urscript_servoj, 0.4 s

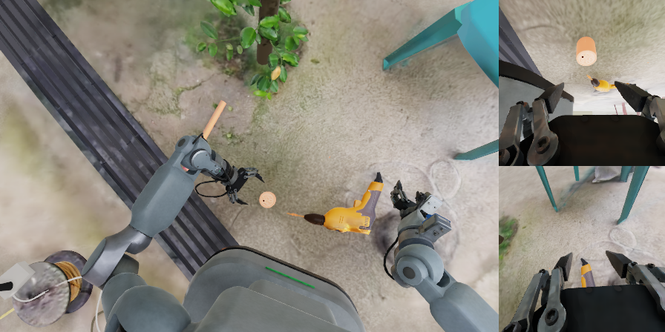R joints -44 28 -37 117 89 4 53, 419 -247 235, 65 -2 -76, -19 -97 -14, 66. L joints 72 -51 -22 -92 -165 15 -84, 243 192 167, -19 -62 -76, 96 -29 0, 92. Camera 281 95 1189, 4 14 -99, 34 -93 -12
servoj([-0.7717, 0.4801, -0.6385, 2.0365, 1.5524, 0.0651, 0.9164]) # right
rq_move(90) # right
servoj([1.2647, -0.8935, -0.3761, -1.6041, -2.8729, 0.2692, -1.4593]) # left
rq_move(24) # left

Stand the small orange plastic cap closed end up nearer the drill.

halt
